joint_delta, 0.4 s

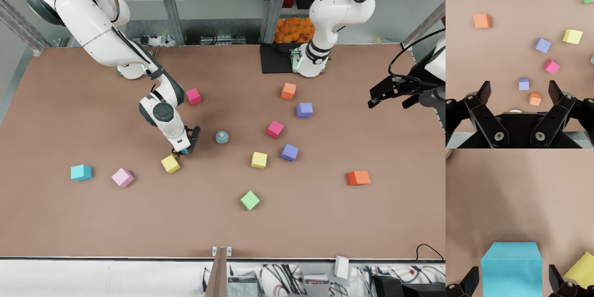R joints 18 32 16 -113 -15 143 -30, 500 -187 31, -1 -1 -100, 96 -27 -1, 88. L joints -3 -1 -5 -91 1 90 -5, 548 467 477, 1 1 -100, -4 -100 -1, 88. Camera 830 28 935, -33 -2 -94, 0 100 -2

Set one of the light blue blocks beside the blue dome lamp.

R500492500488499515510496 L500502500502499499503500
